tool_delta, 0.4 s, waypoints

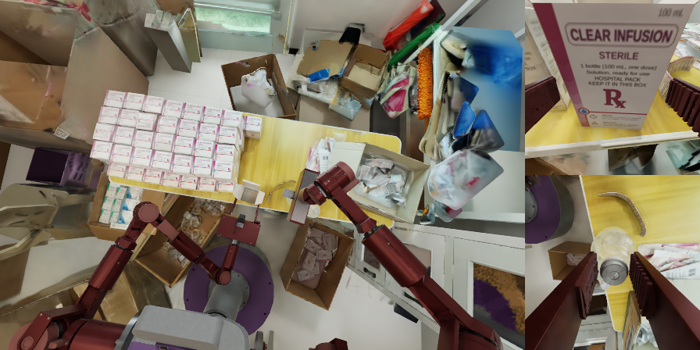R 123 807 24, 0 100 0, 30 0 95, 27. L -64 963 5, 26 27 93, 96 0 -27, 92. Camera 1022, 0 99 13, 100 0 0

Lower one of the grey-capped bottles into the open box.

R612457462500500499494 L504500531501501500495
